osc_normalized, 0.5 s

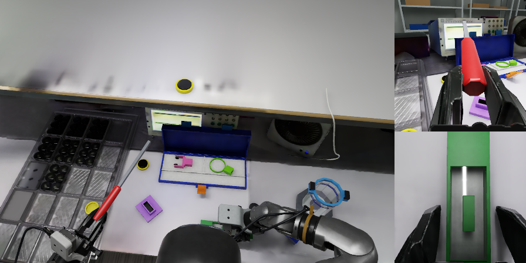R 211 -61 17, -1 50 -87, 100 0 -1, 53. L 175 261 151, 92 -38 10, -38 -92 2, 18. Camera -23 10 820, 57 5 -82, 10 -99 1

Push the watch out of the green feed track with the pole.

[0.001, -0.001, 0.053, 0.001, 0.002, 0.000, -0.33, -0.001, 0.003, -0.001, 0.000, 0.000, 0.000, 1.00]
